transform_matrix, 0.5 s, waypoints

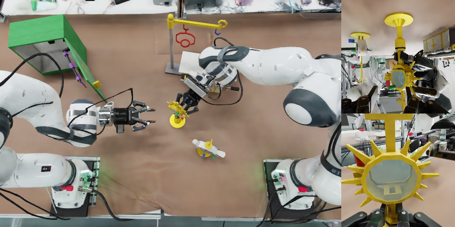R 277 14 110, -67 65 -35, 70 71 0, 17. L 247 126 180, 7 -98 -17, 100 6 6, 46. Camera -38 26 1051, 32 2 -95, 0 -100 -2
right matrix: -0.250 0.701 -0.668 0.277 0.250 0.713 0.655 0.014 0.935 -0.003 -0.354 0.110; gripper: 0.017
left matrix: 0.045 0.997 0.067 0.247 0.173 0.058 -0.983 0.126 -0.984 0.055 -0.169 0.180; gripper: 0.046

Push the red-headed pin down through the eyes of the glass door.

right matrix: -0.250 0.700 -0.669 0.277 0.250 0.714 0.654 0.014 0.936 -0.004 -0.353 0.110; gripper: 0.000
left matrix: -0.017 0.991 0.135 0.261 0.103 0.136 -0.985 0.124 -0.994 -0.003 -0.105 0.184
